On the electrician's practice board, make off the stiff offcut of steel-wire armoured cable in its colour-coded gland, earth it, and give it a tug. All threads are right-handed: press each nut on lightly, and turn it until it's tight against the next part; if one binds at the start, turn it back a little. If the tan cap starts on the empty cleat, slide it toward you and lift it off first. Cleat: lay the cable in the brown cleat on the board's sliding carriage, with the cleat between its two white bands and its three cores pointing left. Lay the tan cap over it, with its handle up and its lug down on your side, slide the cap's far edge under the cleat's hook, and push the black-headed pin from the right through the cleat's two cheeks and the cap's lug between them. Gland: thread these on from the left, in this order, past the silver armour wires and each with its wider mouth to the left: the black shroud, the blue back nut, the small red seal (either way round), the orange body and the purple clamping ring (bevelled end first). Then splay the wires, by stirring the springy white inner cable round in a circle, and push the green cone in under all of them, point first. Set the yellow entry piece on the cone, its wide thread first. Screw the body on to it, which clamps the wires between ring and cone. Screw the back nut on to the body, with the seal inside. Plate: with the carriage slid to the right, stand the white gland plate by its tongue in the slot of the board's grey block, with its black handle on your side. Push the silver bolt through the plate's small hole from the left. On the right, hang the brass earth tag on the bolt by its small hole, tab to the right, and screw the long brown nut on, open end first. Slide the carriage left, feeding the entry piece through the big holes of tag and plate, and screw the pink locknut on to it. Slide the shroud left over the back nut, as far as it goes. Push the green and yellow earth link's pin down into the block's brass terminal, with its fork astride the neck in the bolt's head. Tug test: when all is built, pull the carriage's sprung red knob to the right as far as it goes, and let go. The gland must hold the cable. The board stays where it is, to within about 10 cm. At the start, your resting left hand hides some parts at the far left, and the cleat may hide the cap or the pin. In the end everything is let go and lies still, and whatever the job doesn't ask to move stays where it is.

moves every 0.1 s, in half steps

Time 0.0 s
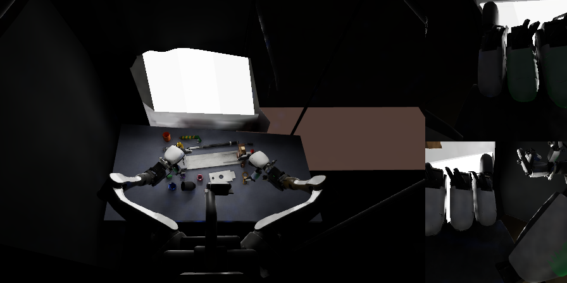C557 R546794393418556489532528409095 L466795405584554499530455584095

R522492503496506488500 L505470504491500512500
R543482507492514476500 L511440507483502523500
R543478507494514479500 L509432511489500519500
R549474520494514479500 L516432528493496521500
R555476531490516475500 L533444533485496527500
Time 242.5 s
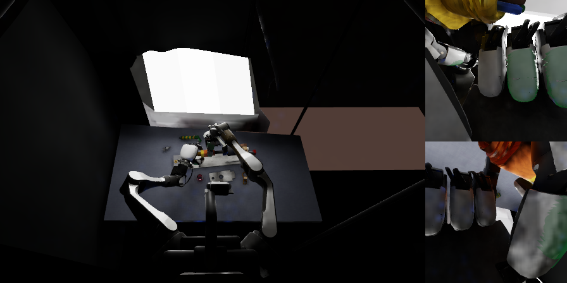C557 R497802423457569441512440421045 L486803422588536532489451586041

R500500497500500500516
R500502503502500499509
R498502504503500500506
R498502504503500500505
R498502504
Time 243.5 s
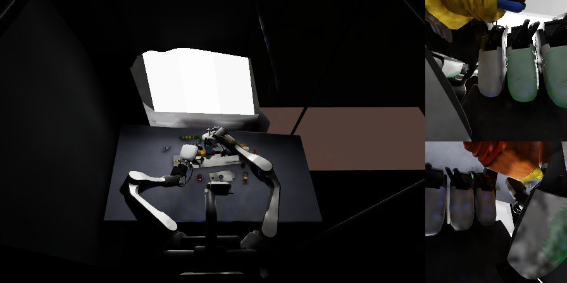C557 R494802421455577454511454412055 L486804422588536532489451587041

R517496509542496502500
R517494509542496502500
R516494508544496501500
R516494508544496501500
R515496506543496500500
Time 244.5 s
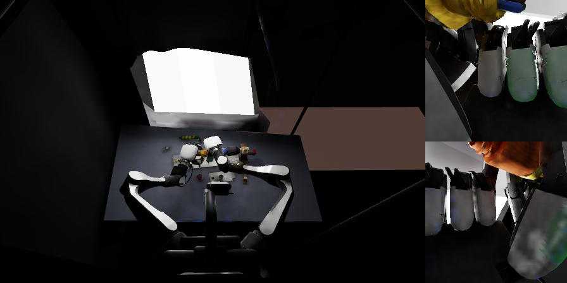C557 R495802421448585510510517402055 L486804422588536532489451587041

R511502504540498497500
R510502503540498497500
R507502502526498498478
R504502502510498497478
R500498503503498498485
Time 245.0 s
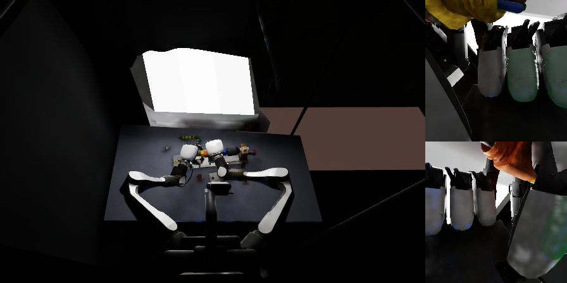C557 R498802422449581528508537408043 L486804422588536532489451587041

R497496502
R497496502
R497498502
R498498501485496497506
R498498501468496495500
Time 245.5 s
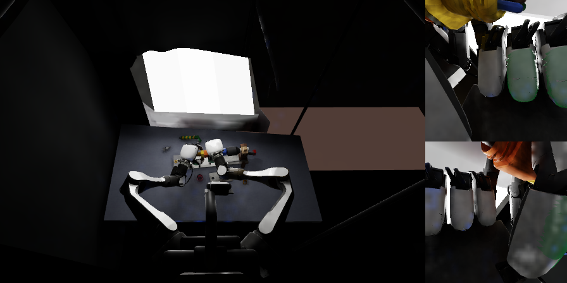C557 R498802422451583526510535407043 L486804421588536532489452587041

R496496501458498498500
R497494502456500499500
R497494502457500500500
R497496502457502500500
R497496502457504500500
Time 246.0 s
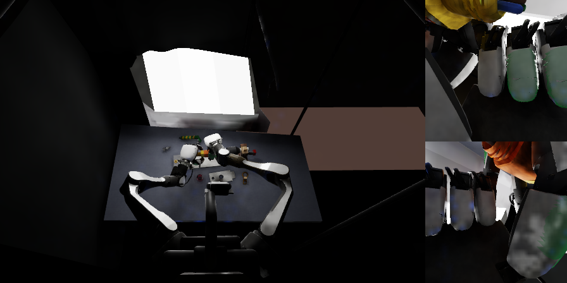C557 R498802423455589495513500401043 L486804421588536532488452587041

R494496502456504502500
R493496501454506503500
R493498501451508502500
R492500499468508502500
R492502496485508504500
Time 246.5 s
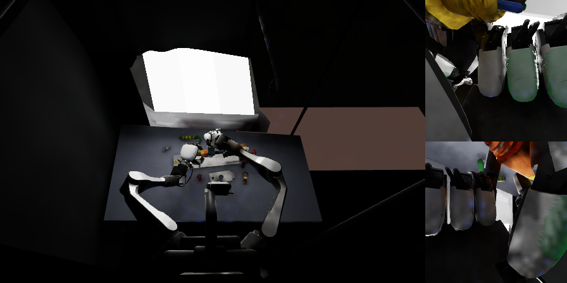C557 R498801424457584467512469406041 L486804422588536532489451587041

R496504495
R495504494
R496504495
R496504495
R496504495
R496504495
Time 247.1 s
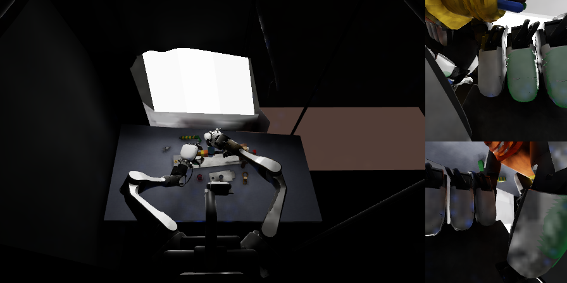C557 R498801424456583467510468406041 L486804422588536532489451587041

R496504495
R498502497
R498502497
R498502497
R498502497
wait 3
R499502498500500500531
R499502498500500500531
R500500497500498497522
R510490513505498496513
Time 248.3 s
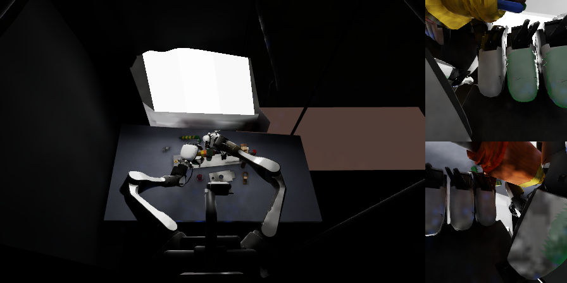C557 R496803421455582464511465407059 L486803422588536532489451586041

R511488517506500498508
R508492514504502499506
R508498507502500499505
R505498504
R505498504
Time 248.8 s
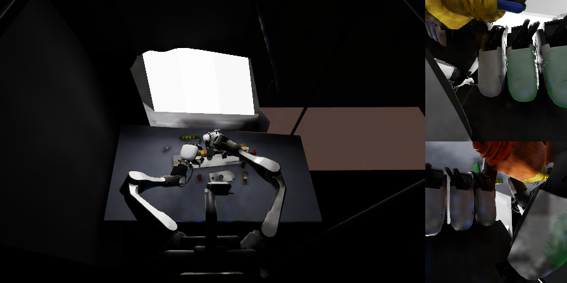C557 R496802422457583465511466407062 L486804422588536532489451587041

R512500503516502501500
R520502502531502501500
R530504497539498495500
R534508494539498495500
R532506495539498495500
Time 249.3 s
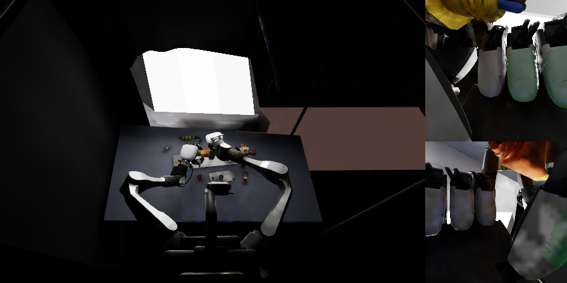C557 R499801424453587487508489401063 L486804422588536532489451587041

R535508496539498492500
R535508496539498492500
R534508494539498495500
R532508495539498495500
R533510497538500493500
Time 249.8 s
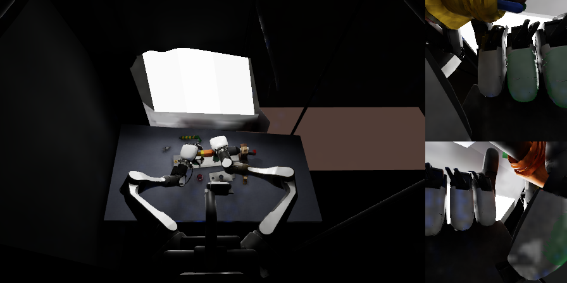C557 R505802424454587517508523403063 L486804422588536532489451587041

R533508497539500495500
R530508497539500495500
R530510497539500495500
R528510496539500498500
R516510495523500497500
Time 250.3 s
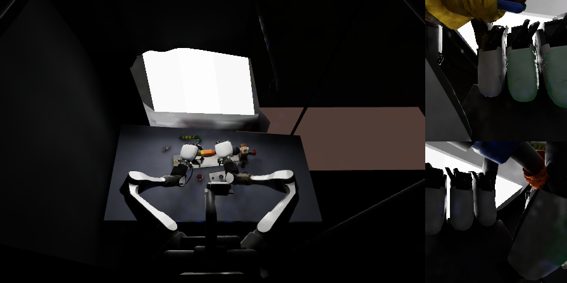C557 R513802425455577545507554416063 L486804422588536532489451587041

R513510497520500497500
R513504500523500500500
R514506499524500499500
R516510498523500497500
R513508500524498499500
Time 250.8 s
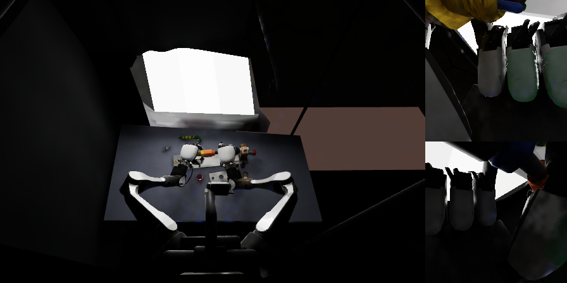C557 R517802425455566560508570429063 L486804422588536532489451587041

R513508500524498499500
R509508498516500498500
R503508498506500498500
R498504497
R498502497
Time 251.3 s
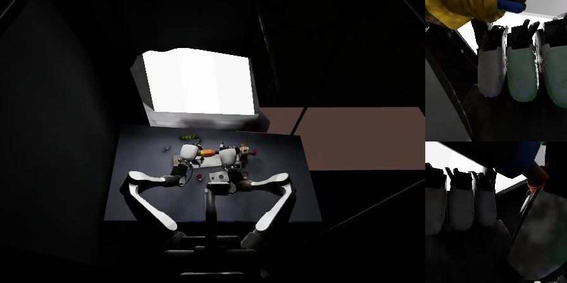C557 R518803425456561566509576436063 L486804422588536532489451587041

hold
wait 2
R499500498500500500465
R500498500500500500465
R500498500498500501475
R500498500500500500493
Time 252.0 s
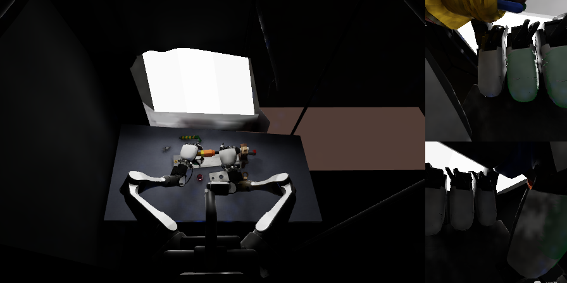C557 R518803425456561566509576436042 L486804422588536532489451587041

R500500500500500500493
R499500498500500500493
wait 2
R490500497500500503490
R479500496
R469498496500502503490
R462498494501500504490
R459498493
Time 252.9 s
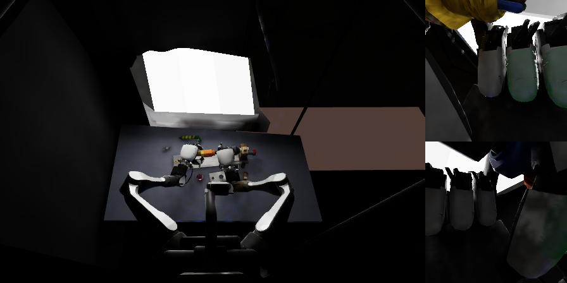C557 R515803425456560567507576435041 L486804422588536532489451587041

R462498494499500506490
R461498492
R464498493
R472498494
R475498494
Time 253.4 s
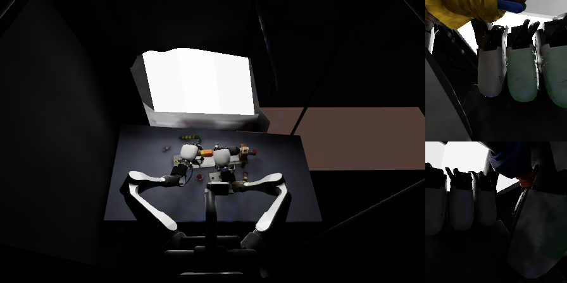C557 R510803424456560567505576435041 L486804422588536532489451587041

R479498496
R478498494
R479496493
R481496495
R478496494
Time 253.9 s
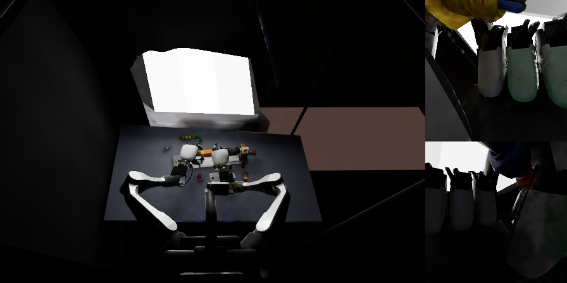C557 R508803424456560567505576435041 L486804422588536532489451587041

R476496496
R475496494
R481498495
R486498495
R486496495
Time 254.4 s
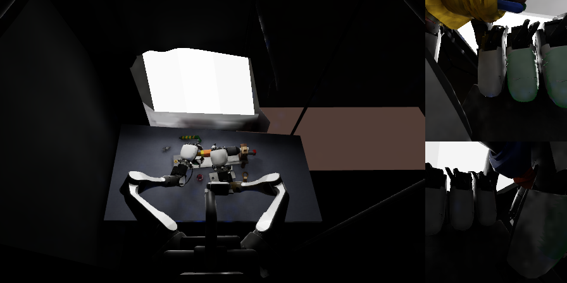C557 R506803424456560567504576435041 L486804422588536532489451587041

R488496497
R488496497
R488496497
R489496496
R490496497
R490496497
R490496497
R492496496
R493496498
R493496498
R493496498
R493496498
R493498498
R496498498
R496498498
R496498498
R497498500
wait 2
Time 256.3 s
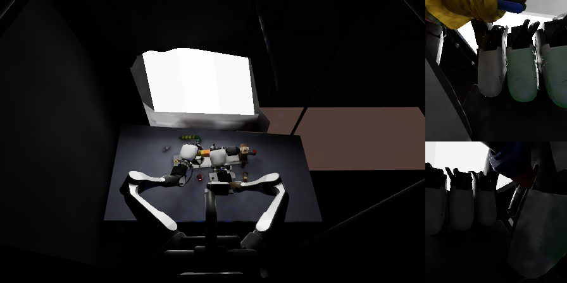C557 R505803423455560566505576435041 L486803422588536532489451586041

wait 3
R500502500
R499502498
R499502498484500499490
R499502498469500499490
R500498500459500496490
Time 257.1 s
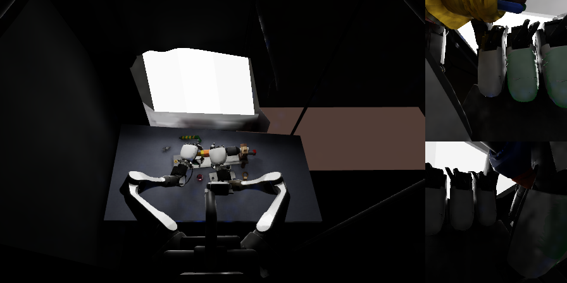C557 R504803423457568560504568427041 L486803422588536532489451586041

R502498499456500496490
R500498497458500498490
R500498497458500498490
R500498497458500498490
R499498498456500499490
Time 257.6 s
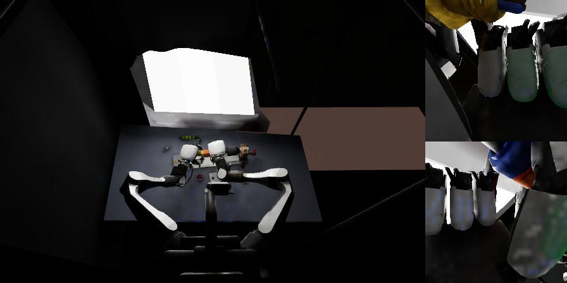C557 R504803423461586534507539408041 L486803421588536532489451586041

R499498498454500500490
R499498498454502500490
R499498498453502501490
R498498497454504503490
R496498498454506503490
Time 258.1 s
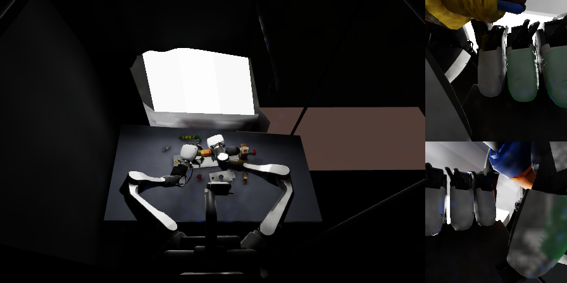C557 R504802423465594506509510401041 L486803421588536532489451586041

R496498498454506503490
R496498498451506505490
R496498498448508505490
R496498498445508505490
R496496498441508503490
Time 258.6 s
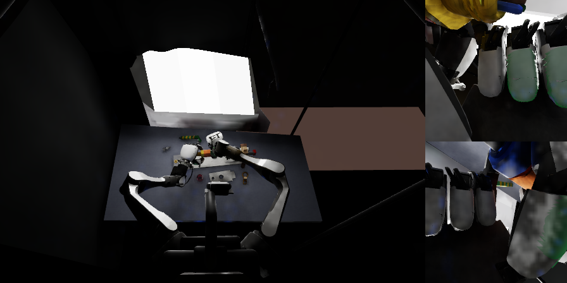C557 R504802423469592476508478403041 L486803421588535532489451586041

R493496498441508503490
R493496498438510502490
R493494498438510502490
R492494496440510504490
R491494495458510505490
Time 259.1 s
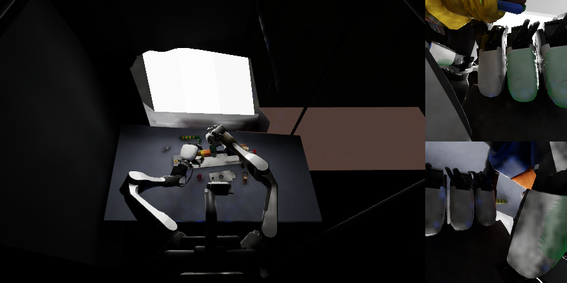C557 R504803423473580447506447416041 L486803422588536532489451586041

R492494496472510506490
R492494496483510508490
R495496496491508507490
R498496497493506508490
R498494497495506509490
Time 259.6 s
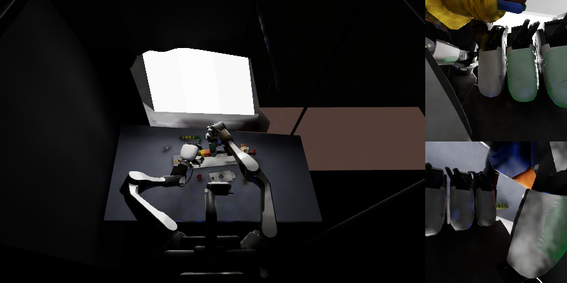C557 R503803423472577442503440420041 L486803422588536532489451586041

R498494497495506509490
R498496497495504506490
R498496497496504505490
R498496497
R498496497
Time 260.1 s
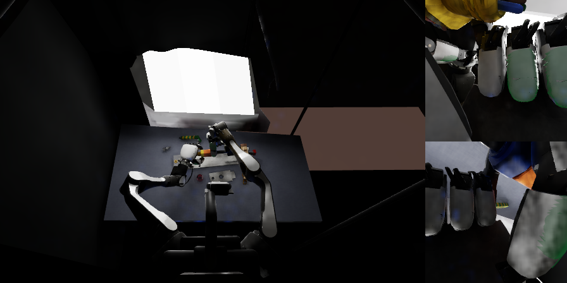C557 R503802423469575442504440420041 L486803422588536532488451586041

R498498497
R499498498
R499498498
hold
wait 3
R499498498499500498525
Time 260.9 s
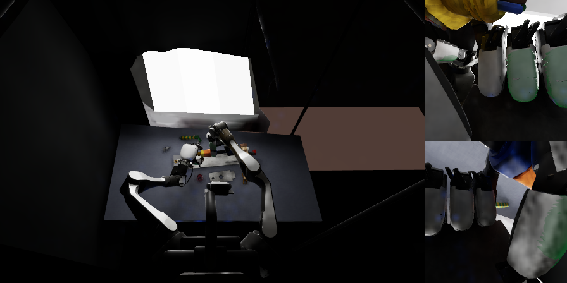C557 R503802423468575442503439421042 L486803422588536532488451586041

R499498498499500498525
R499500498500498500517
R500506500502496499510
R500508503502498499507
R500508503502498499505
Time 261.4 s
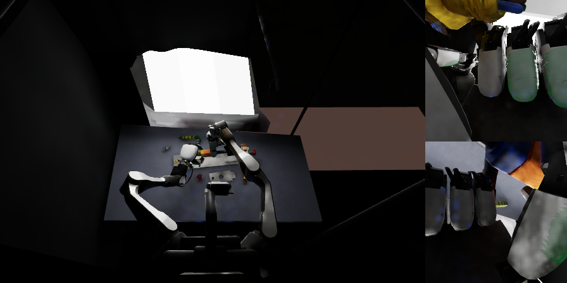C557 R503801423468573440504438422056 L486803422588536532488452587041

R502508503
R507508502
R511508504
R511506504517500499500
R510504503532498503500
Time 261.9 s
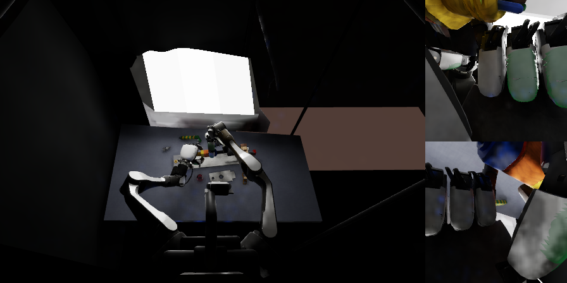C557 R501801422466575443503440420057 L486804422588536532488451587041

R514502499540492502500
R524500502542492502500
R528500504542492502500
R526502505541494501500
R524502504541494501500
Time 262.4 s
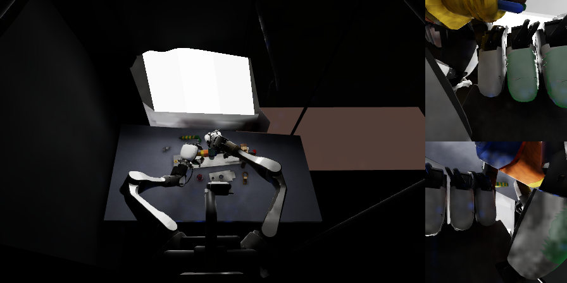C557 R500801422463587469507469405057 L486803422588536532489451586041

R521502501541494501500
R520502500540494499500
R520504502542494498500
R517504502540496499500
R518504501540496499500
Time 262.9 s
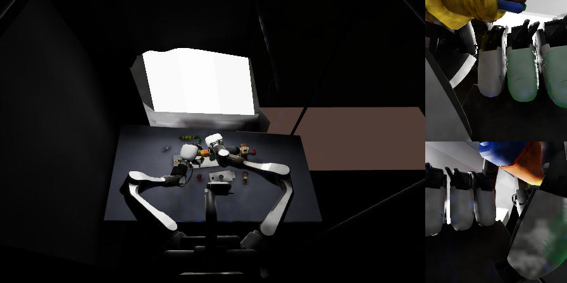C557 R500801422458591501511505401057 L486803422588536532489451586041

R517504499540496499500
R518504501542496498500
R517506502542498498500
R514506502540498499500
R511504501524500499475
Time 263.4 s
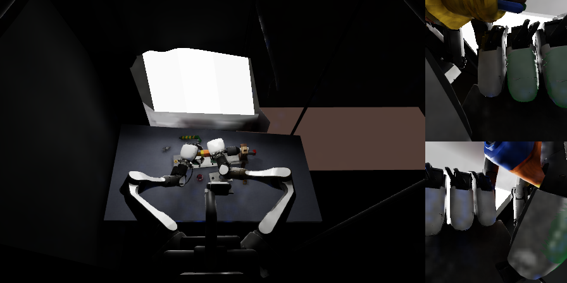C557 R502802422455585527511535407057 L486803422588536532489451586041

R508502501509500495475
R505500504503500498482
R504500502502500499494
R506500501
R504500502
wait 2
R500500500
R500500500486500498500
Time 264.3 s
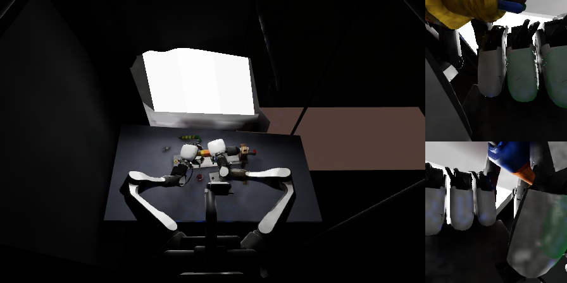C557 R503802423456584530511539408040 L486803422588536532489451587041

R500500500471500495500
R497498500460500498500
R497498500459502499500
R498498501460502501500
R496498501460502501500
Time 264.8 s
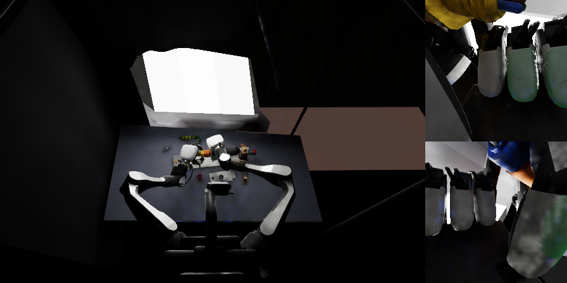C557 R503802423461592505514512402040 L486803421588536532489451587041

R494498499460502501500
R494498499459504499500
R494498499459504499500
R494498499459506499500
R494498499459506499500
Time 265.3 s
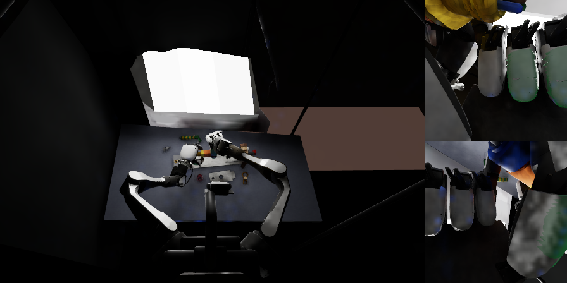C557 R502802423464589473515477404040 L486803421588536532489451587041

R494498499458508498500
R493498498458508498500
R495498496458506498500
R495498496459506496500
R493498498458506495500
